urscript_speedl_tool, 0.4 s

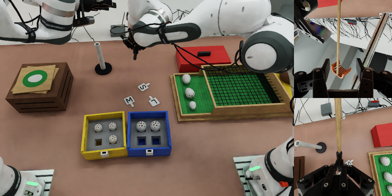R -61 641 790, -10 96 26, 99 12 -6, 17. L -166 428 835, 65 46 61, -76 45 47, 50. Camera 869, 0 80 60, 100 0 0

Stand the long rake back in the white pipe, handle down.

speedl(in_tool([0.013, 0.020, -0.002, -0.03, 0.16, -0.40]), a=5) # right
rq_move(255) # right
speedl(in_tool([0.001, -0.046, 0.081, 0.00, 0.00, 0.00]), a=5) # left
rq_move(110) # left
